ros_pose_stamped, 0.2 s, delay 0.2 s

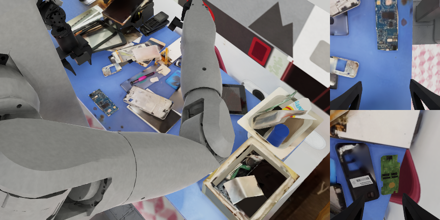R 660 75 87, 23 9 -97, 94 23 24, 49. L 286 259 114, 5 -26 -96, -100 4 -6, 61. Camera 46 -424 939, 35 38 -86, 74 -67 0
right_pose: {position: {x: 0.6596, y: 0.0748, z: 0.0872}, orientation: {x: 0.611, y: 0.782, z: 0.105, w: 0.064}}
right_gripper: {position: 0.0488}
left_pose: {position: {x: 0.2857, y: 0.2586, z: 0.1144}, orientation: {x: 0.684, y: -0.717, z: 0.113, w: 0.073}}
left_gripper: {position: 0.0611}

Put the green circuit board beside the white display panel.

right_pose: {position: {x: 0.6368, y: 0.0396, z: 0.1060}, orientation: {x: 0.615, y: 0.779, z: 0.098, w: 0.072}}
right_gripper: {position: 0.0491}
left_pose: {position: {x: 0.2858, y: 0.2588, z: 0.1143}, orientation: {x: 0.684, y: -0.717, z: 0.113, w: 0.073}}
left_gripper: {position: 0.0616}
